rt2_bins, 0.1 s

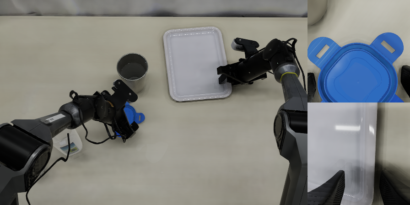R 488 -234 22, 8 41 -91, 11 -91 -40, 40. L 362 86 14, 24 -26 -94, -73 -69 0, 99. Camera 16 -19 994, 37 1 -93, 3 -100 0

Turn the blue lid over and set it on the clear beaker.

0 128 128 128 128 128 128 208 128 128 128 128 129 129 100
